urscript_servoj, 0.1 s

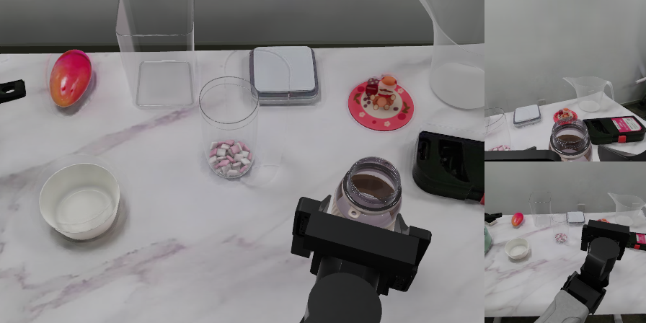R joints -58 44 24 20 -20 0, 215 -236 220, 79 -61 0, -61 -79 0, 74. Camera -71 8 813, 55 -20 -81, -34 -94 0
servoj([-1.0175, 0.7611, 0.4199, 0.3450, -0.3577, 0.0003])
rq_move(0)

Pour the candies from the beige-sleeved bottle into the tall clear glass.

servoj([-1.0207, 0.7628, 0.4207, 0.3199, -0.3604, -0.0015])
rq_move(1)
